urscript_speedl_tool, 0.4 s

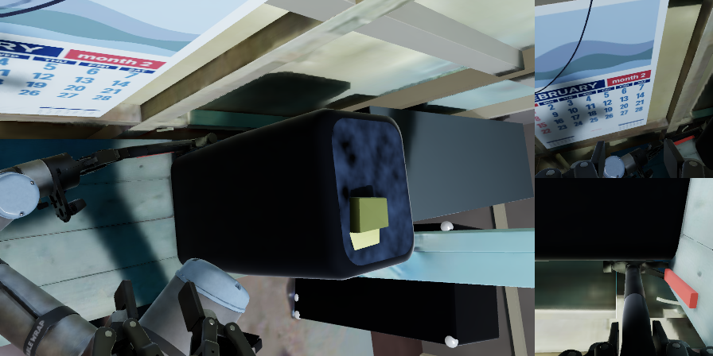R 348 952 211, 91 7 41, -5 100 -6, 32. L 161 336 -40, 6 67 74, 100 1 -8, 54. Camera 1044, 63 76 16, 77 -64 0

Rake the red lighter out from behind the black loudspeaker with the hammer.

speedl(in_tool([0.000, 0.005, -0.051, 0.01, -0.05, -0.01]), a=5) # right
rq_move(254) # right
speedl(in_tool([0.000, 0.000, 0.000, 0.00, 0.00, 0.00]), a=5) # left
rq_move(98) # left
